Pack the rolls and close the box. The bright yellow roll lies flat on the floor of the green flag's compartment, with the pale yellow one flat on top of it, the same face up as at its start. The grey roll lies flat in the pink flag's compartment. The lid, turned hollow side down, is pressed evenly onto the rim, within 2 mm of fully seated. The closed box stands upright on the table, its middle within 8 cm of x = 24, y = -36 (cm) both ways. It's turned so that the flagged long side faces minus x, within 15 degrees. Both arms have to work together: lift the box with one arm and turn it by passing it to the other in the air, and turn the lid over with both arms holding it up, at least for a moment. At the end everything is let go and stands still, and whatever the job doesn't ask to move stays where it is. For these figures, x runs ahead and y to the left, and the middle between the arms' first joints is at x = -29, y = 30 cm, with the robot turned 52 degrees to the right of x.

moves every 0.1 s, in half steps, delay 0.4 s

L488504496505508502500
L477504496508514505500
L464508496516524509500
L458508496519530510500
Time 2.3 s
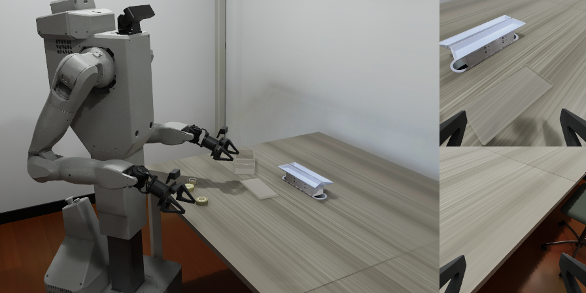C520 R473690616586539467464499407089e327674678 L519688733587539470467500405089e367675783

L456508495521532511500
L456510495521530511500
L454510491521532511500
L457510492521532509500
L458508496521532509500
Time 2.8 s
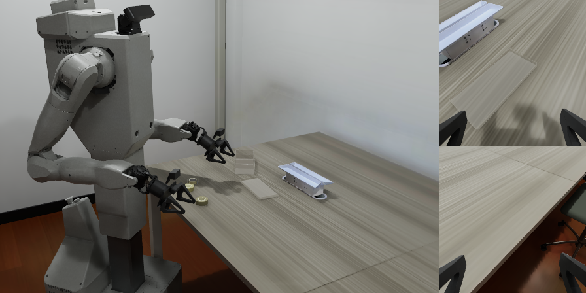C520 R473690616586539467464499407089e327674678 L511691731577549459450506413089e369672795

L457508494521532509500
L459506492519532512500
L461506493519532510500
L461506493521532509500
L463504492520532508500
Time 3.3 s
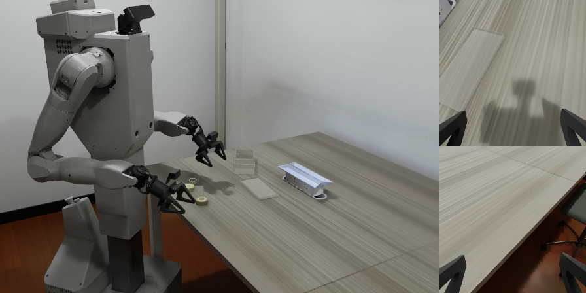C520 R473690616586539467464499407089e327674678 L497695728555567450425513435089e378665818

L465504492521532509500
L468504493521532509500
L468504493520532508500
L470502494519532506500
L468504493520532508500
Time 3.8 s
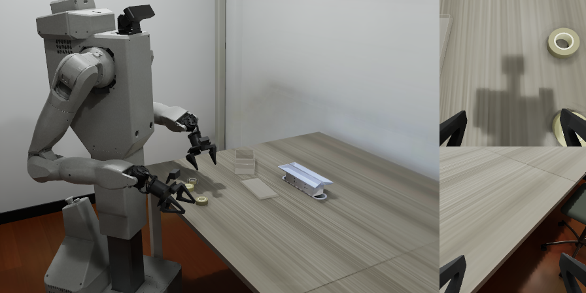C520 R473690616586539467464499407089e327674678 L484699726533580449410511458089e392659833

L471504491520532508500
L474508488518526508500
L458514479516524513500e493548445
L463514482510522511500e512528468
L497512491505510502500
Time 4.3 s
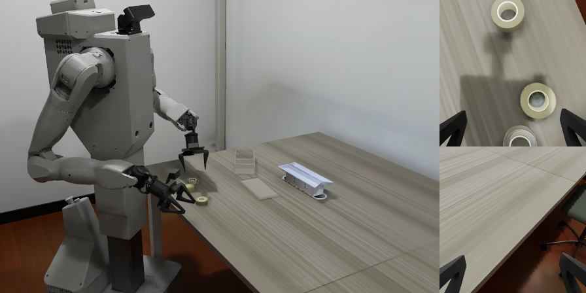C520 R473690616586539467464499407089e327674678 L473702726510591460401508492089e409654840

L516514498
L508518497499502498500e476518477
L502516495e466522470
L497516491499502503500
L495514491
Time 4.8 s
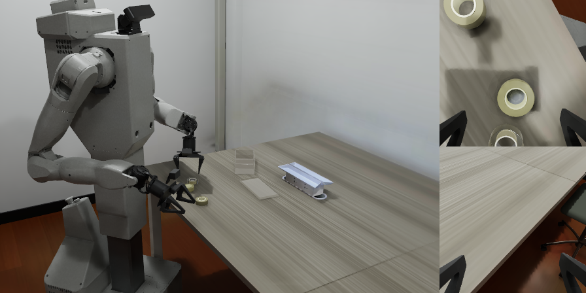C520 R473690616586539467464499407089e327674678 L466706724498594467400500504089e407661832

L501512497e468518471
L508508499e459522464
L501506491
L487504488
L503498497
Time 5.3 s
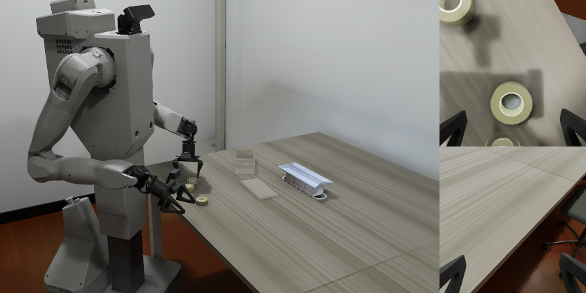C520 R473690616586539467464499407089e327674678 L464710723497595468400499507089e403664829

L508496499
L506496498
L506498498
L506498498
hold
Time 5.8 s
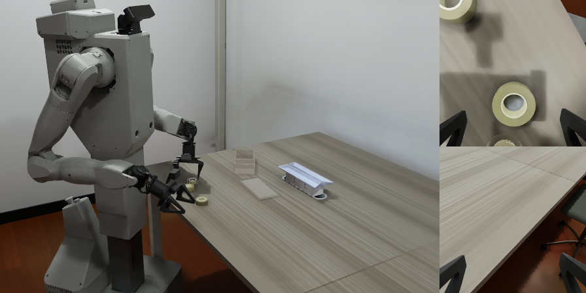C520 R473690616586539467464499407089e327674678 L464711723497595468400499506089e398666825

hold
hold
hold
L497518497500502500491
L496532495502502499491
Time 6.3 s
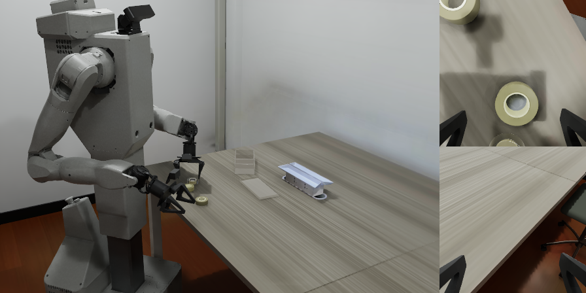C520 R473690616586539467464499407089e327674678 L465711723497595468400499506089e399666825

L496532495502500499495e467516468
L493524494501500502496e458518460
L495520491498498501495
L488520492
L494516500
L496514501e467512468
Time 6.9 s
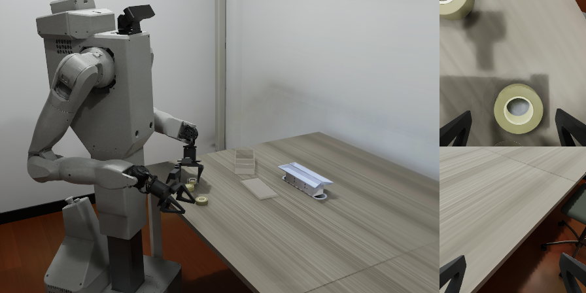C520 R473690616586539467464499407089e327674678 L466715723499595469400501507079e396667822

L497514499e460514461
L491518493
L488518490
L496512500
L498506501500500500469e482506481
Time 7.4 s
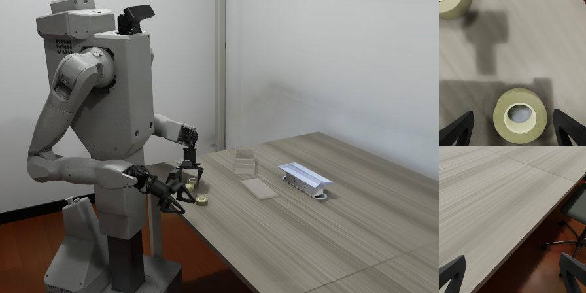C520 R473690616586539467464499407089e327674678 L466719722499595468400501508076e391670817

L498502501500500500469e482504481
L497502497500500500482
L495500498501500502491
L497500499500500500491
L498500501500500500491
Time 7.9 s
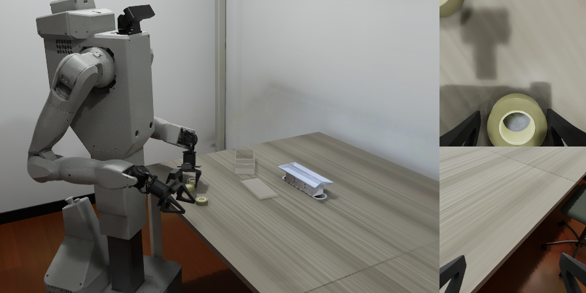C520 R473690616586539467464499407089e327674678 L465721722498595468400501507054e387671813

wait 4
L506474504
L512446508
L538424527
L565420544e551498522
L582428555e564496528
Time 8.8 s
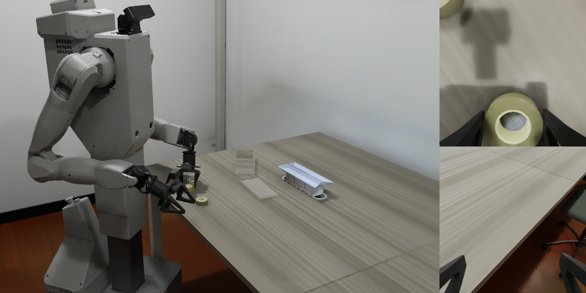C520 R473690616586539467464499407089e327674678 L464721721497595468400500508054e386671812

L580436554
L570458551
L567476550
L560488542e553480540
L556492543e556472548
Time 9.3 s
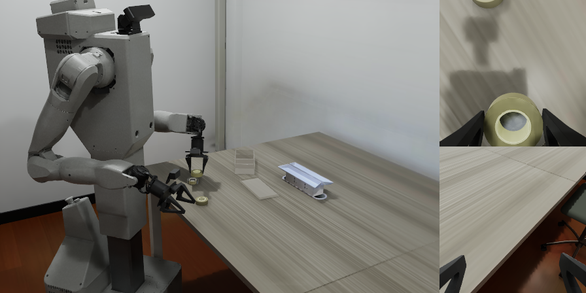C520 R473690616586539467464499407089e327674678 L475705730497595468400499506054e395670817

L562492552502500499490
L569492554
L563492545e549474535
L558494542e553464545
L565492555
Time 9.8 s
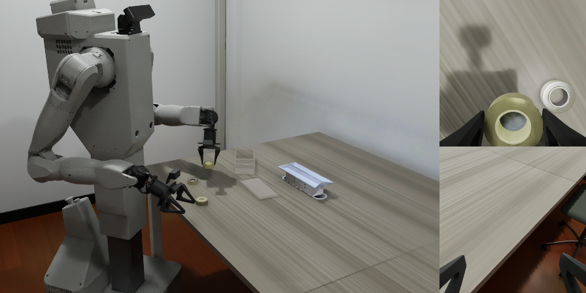C520 R473690616586539467464499407089e327674678 L489700742496594467400498507054e407666825

L551492541
L545492530e536472527
L545494530500500500490e542464533
L562492552
L575488558503498497490
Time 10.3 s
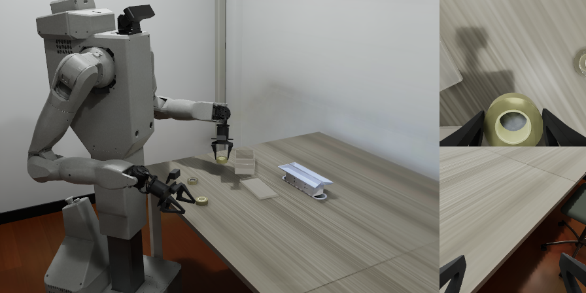C520 R473690616586539467464499407089e327674678 L506699755498595469400500505054e418660833

L569486547e547468523
L563490543e546462528
L564492551
L562492547
L551492534
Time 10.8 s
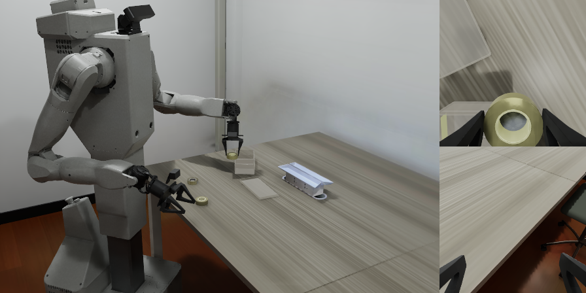C520 R473690616586539467464499407089e327674678 L516698763497595468400499505054e426655837

L528494517e521476516
L515508507e514478516
L513518506
L514520508
L506518500
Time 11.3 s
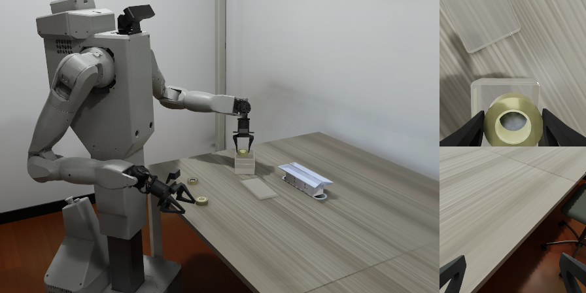C520 R473690616586539467464499407089e327674678 L529698773497594467400498505054e434650840

L503516497
L503514497e501496502
L503514497e501496504
L499514498
L503510501
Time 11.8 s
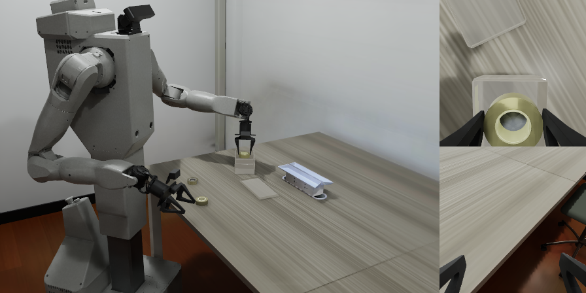C520 R473690616586539467464499407089e327674678 L530702774497595468400498505054e436648841

L504504500
hold
hold
hold
hold
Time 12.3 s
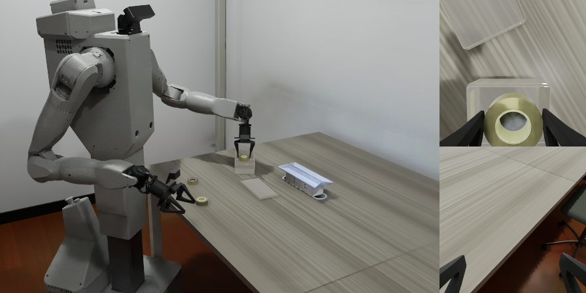C520 R473690616586539467464499407089e327674678 L530706774497595468400498506054e436648841

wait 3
L504504500501498497490
L510510503
L505518502
L500524500
L497526499
L499528498
L499526498
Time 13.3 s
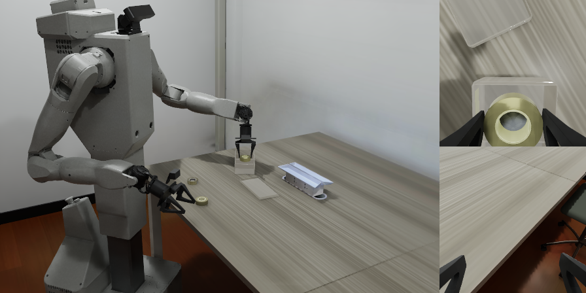C520 R473690616586539467464499407089e327674678 L532707774499595469400500505054e436649840

L501526497
L499524496
L499520498
L499516498
L502516499
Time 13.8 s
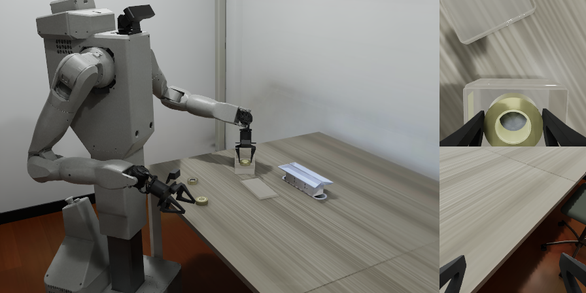C520 R473690616586539467464499407089e327674678 L532713774498595469400500505054e436651839

L501516497
L499516498
L497512497
L499506498500500500514
L499502498500500500505
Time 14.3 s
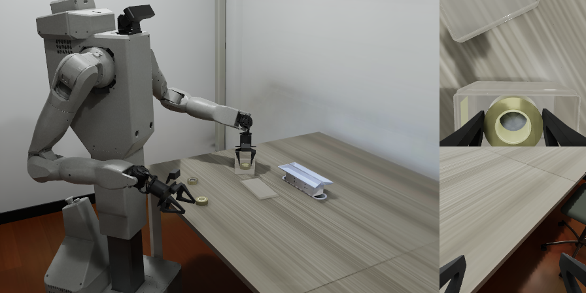C520 R473690616586539467464499407089e327674678 L532717774498595469400500505054e435652837

hold
hold
hold
hold
hold
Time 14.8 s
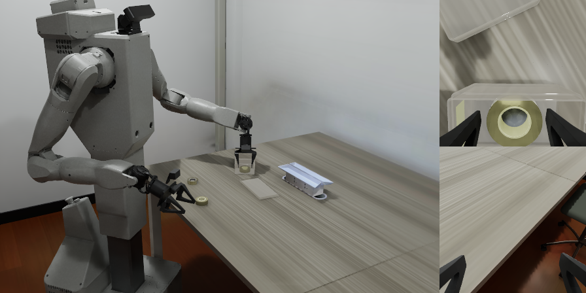C520 R473690616586539467464499407089e327674678 L532719774498595468400500505061e435653837

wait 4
L499488503
L498474505
L500462504
L500454504
L496434495
L488416485500502500500
L477440461500506500500
L469476445500506500500
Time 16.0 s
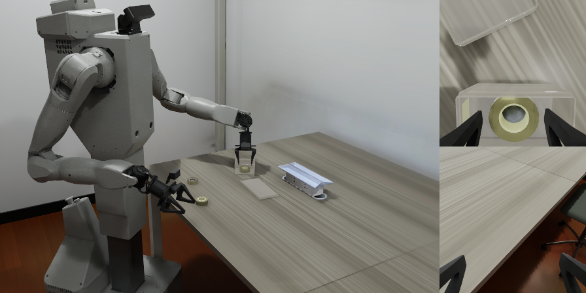C520 R473690616586539467464499407089e327674678 L532714774499595468400501505059e435652838

L461498434498506501500
L471502455
L475498456500504500500
L473498450
L464498437500506500500
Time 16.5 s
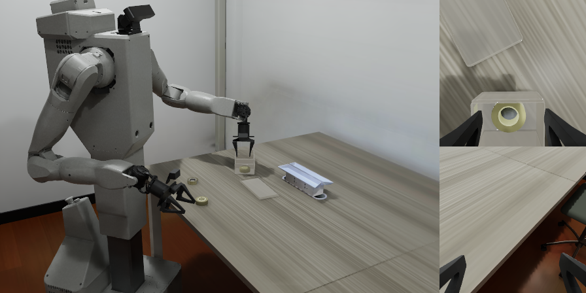C520 R473690616586539467464499407089e327674678 L527702766498595468400501508059e437649840

L476492451
L477496455500504500500
L473496450500502500500
L465496434500506500500
L473496450e507508489
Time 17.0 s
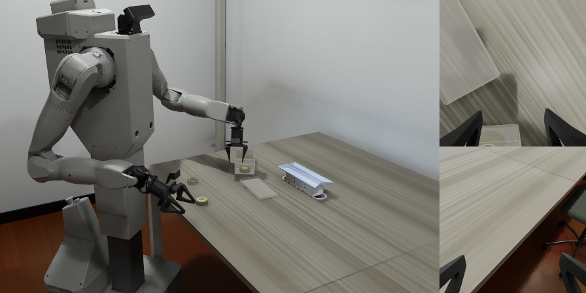C520 R473690616586539467464499407089e327674678 L518703753496595468401500513059e436652837

L477494455497504499507
L476492451499502498507
L469496439500504500505
L473496450
L478494453498504501500
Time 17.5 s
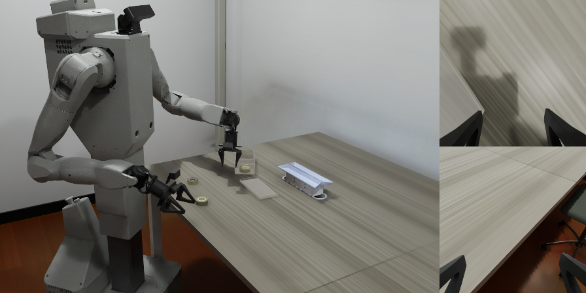C520 R473690616586539467464499407089e327674678 L510704740494595468401499517061e437656832

L477494449
L468496435499504498500
L472494446
L472494448498504501507
L472496446500504500507
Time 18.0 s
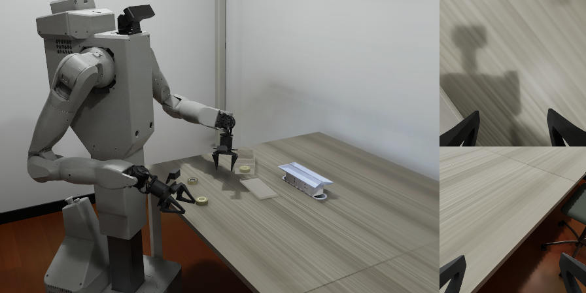C520 R473690616586539467464499407089e327674678 L505704729494595469402500520065e438659828

L468496435500506500500
L475492450e499524462
L478492451498504501500e498524460
L476494445499504498500
L458500432
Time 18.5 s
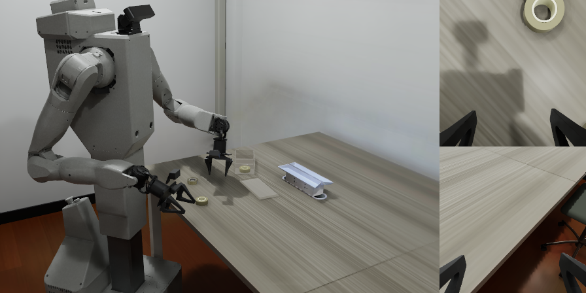C520 R473690616586539467464499407089e327674678 L495705714492595469403500525070e440663821

L474494452
L482496456497504499507
L480502456500504500507
L476506453500504500505e497520456
L477502455e490522457
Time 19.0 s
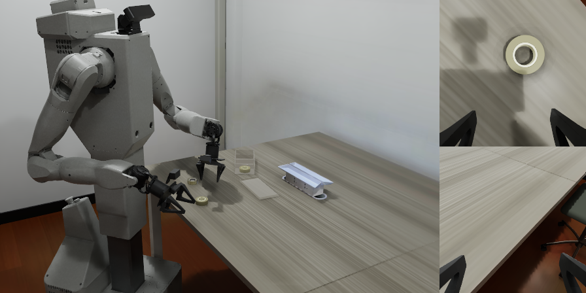C520 R473690616586539467464499407089e327674678 L488705702491595470404500528070e441668812

L487500471
L490512484
L498520494503500501500
L499522496
L496516495e477514485
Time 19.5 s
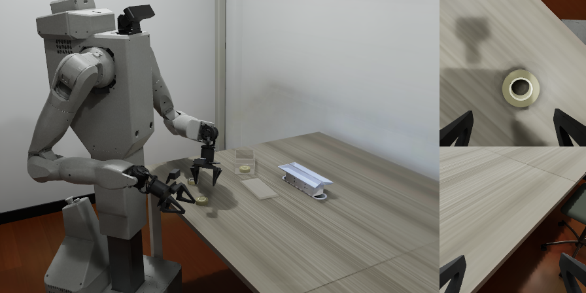C520 R473690616586539467464499407089e327674678 L483704692491595469405501531077e440672804

L496514495e472514483
L491516493
L489518493
L494514496498502501500
L499508498
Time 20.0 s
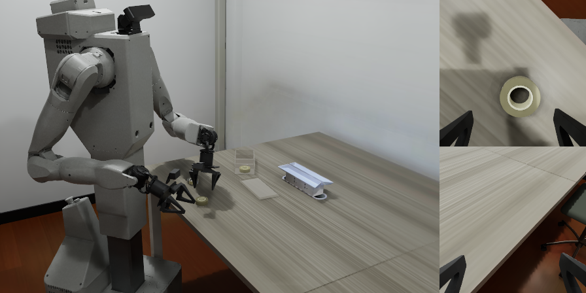C520 R473690616586539467464499407089e327674678 L483708690492595470405501531077e439674801

L498504501
hold
hold
hold
L494516500501500502500
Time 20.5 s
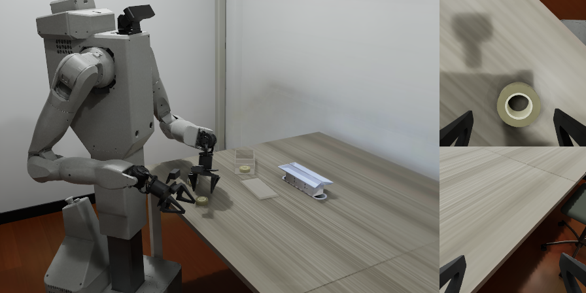C520 R473690616586539467464499407089e327674678 L482711689491595470405501532077e435676799

L489530500
L487532499501500504500
L489528500
L495522498e474510486
L497520499e473512484
L492514496
L491514499501502502495
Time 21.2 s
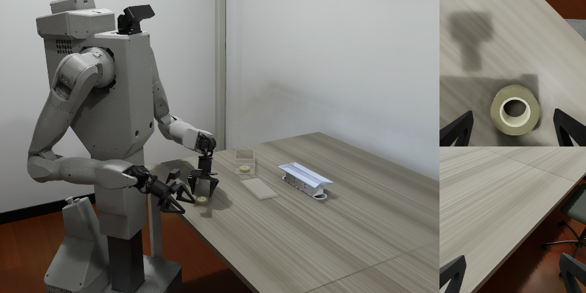C520 R473690616586539467464499407089e327674678 L480716689489595470405499532077e433676799

L498514501500502500495
L501516502e481506490
L500516500e478508487
L495512498501498502472
L495506498501500502472
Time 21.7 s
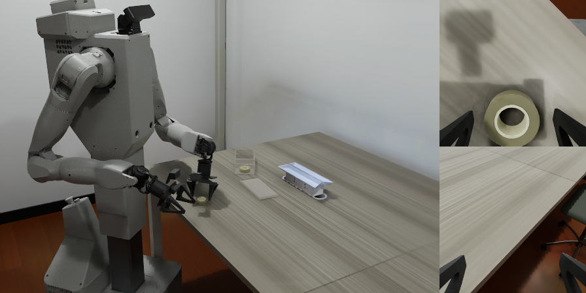C520 R473690616586539467464499407089e327674678 L480719689489595470405499532074e429678797

L500500500500500500485
L501500502500500500491
L501500502500500500491
L501500502502500499491
hold
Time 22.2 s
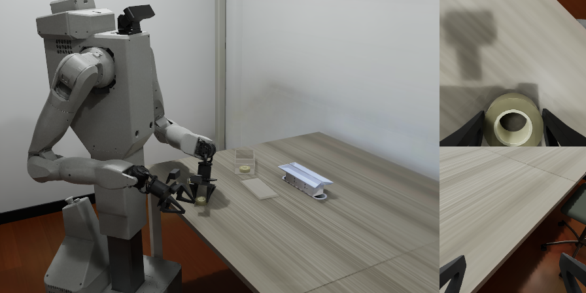C520 R473690616586539467464499407089e327674678 L480722689489595469405499532054e426679795

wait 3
L503474509
L509446518
L531426544499496498490
L554418565499492496490
L555436574501490497490
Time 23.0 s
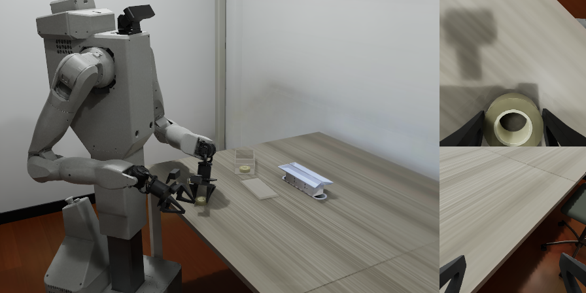C520 R473690616586539467464499407089e327674678 L479721689488595470406498533054e427678796

L541456564501494497490
L532464557500496500490
L517480534
L521488539500496500490e515476541
L530492553500494500490e514472550
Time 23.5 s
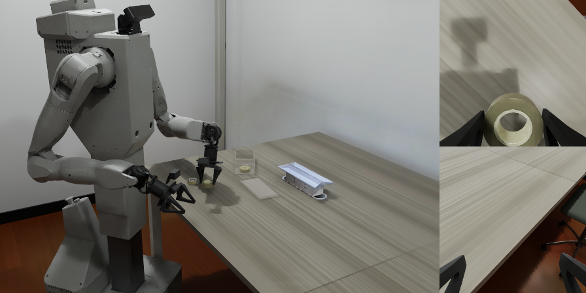C520 R473690616586539467464499407089e327674678 L488706701490595470404499529054e432674804

L538492567502494499490
L548494572503494497490
L536498563500496500490
L534502564500494500490e503468550
L520506544e507472542
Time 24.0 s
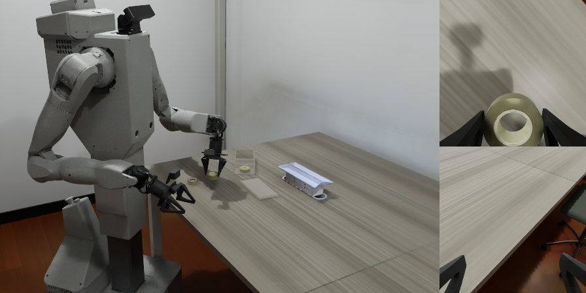C520 R473690616586539467464499407089e327674678 L493701712490594468403498525054e435669813

L526502554504496499490
L537496559502494499490
L541496566
L525502546e506472534
L525500544500496500490e509470535
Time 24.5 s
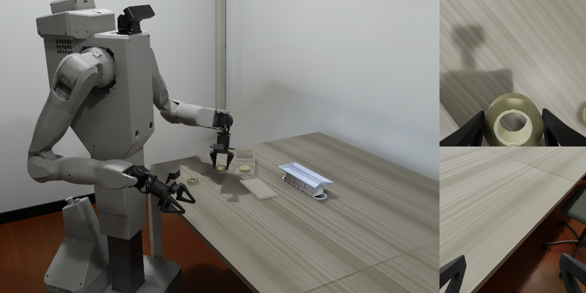C520 R473690616586539467464499407089e327674678 L502700726492595469402499521054e436663824

L530496553500494500490
L543492570502492499490
L531500548
L522500543
L529496551498498501490e505468532
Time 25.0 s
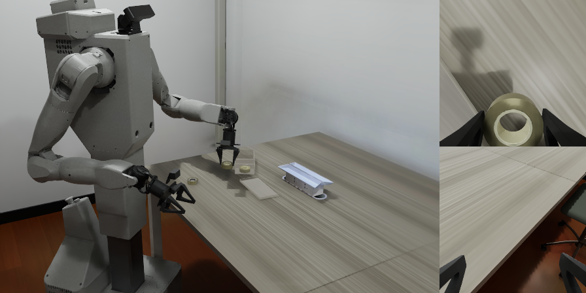C520 R473690616586539467464499407089e327674678 L510698738493594467401498517054e436658831

L537496565500494500490e506462538
L534498558503494497490
L532496552501496497490
L529496551498496501490
L534498564501494502490
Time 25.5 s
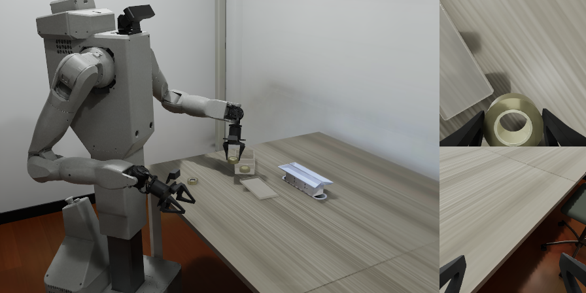C520 R473690616586539467464499407089e327674678 L517698749493594467401498514054e437653835

L529498549e508472523
L527498545500496500490e510470522
L528498547500496500490
L533498554
L522500537
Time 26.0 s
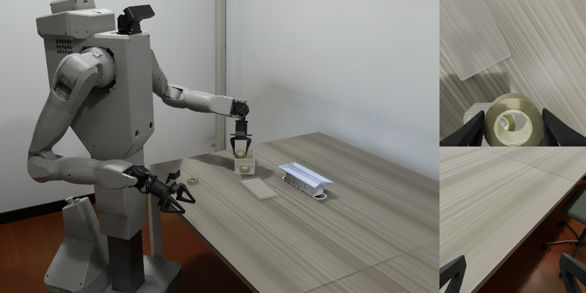C520 R473690616586539467464499407089e327674678 L525698764496595468400499509054e437648841

L511514517500498500490
L507522506
L507526506
L505516502
L502512499
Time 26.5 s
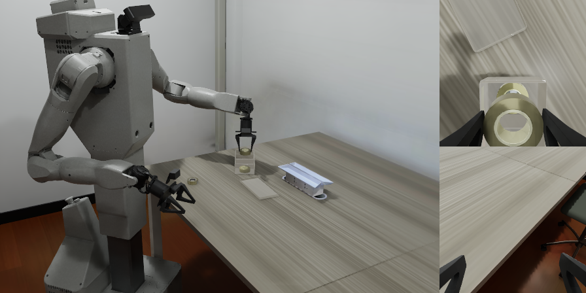C520 R473690616586539467464499407089e327674678 L531697773497595469400499506054e439644844

L504510499
L503514497
L502516499
L501516497
L501514497
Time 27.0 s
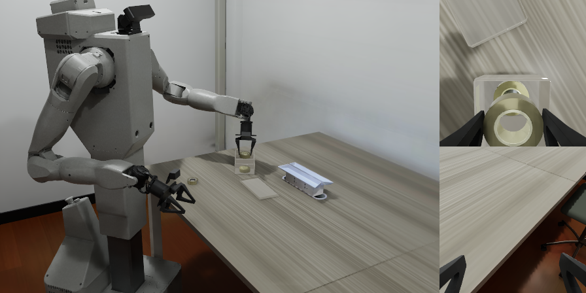C520 R473690616586539467464499407089e327674678 L531702775496595468400498506054e438645843

L502508499
hold
L504498500
hold
L504506500499498496490
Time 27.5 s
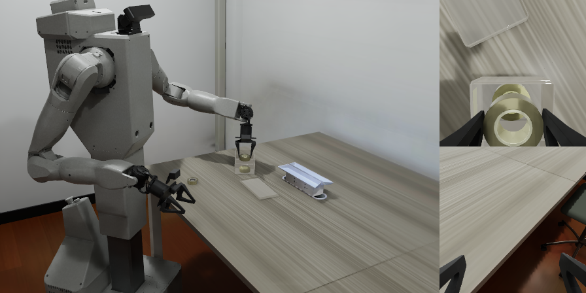C520 R473690616586539467464499407089e327674678 L531706774496595468400498506054e438646842

L504512500
L503522501
L500528500
L499528498
L501522497
L504516499
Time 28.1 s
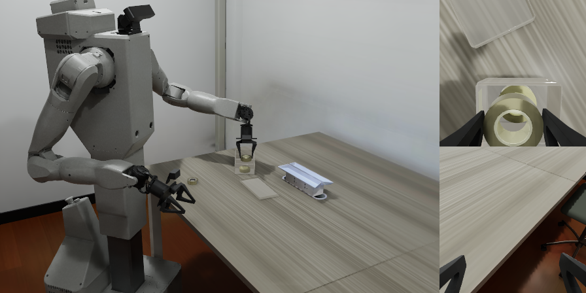C520 R473690616586539467464499407089e327674678 L532707774498595467400500505054e437647841

L504508499
L502508499
L502510499
L500516500
L499516498
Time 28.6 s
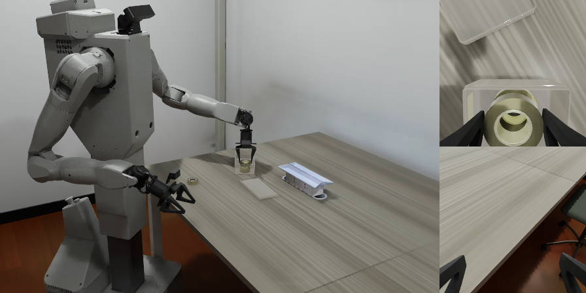C520 R473690616586539467464499407089e327674678 L532713774498595468400499505054e437649840

L502508499500498500514
L502502499499498498509
L502498499499500498506
hold
hold
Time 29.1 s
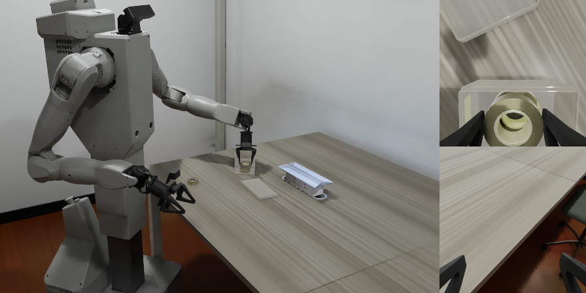C520 R473690616586539467464499407089e327674678 L532716774498595468400499505056e437650839

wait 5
L499488503
L497476503
L497466503
L497462503
L488450496
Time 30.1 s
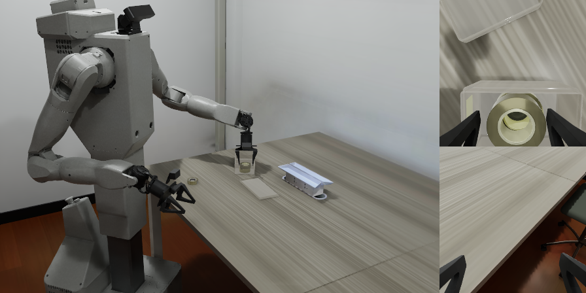C520 R473690616586539467464499407089e327674678 L533716774499595467400500505063e437650839

L474438488
L452462475
L437492468
L427512463
L422514463
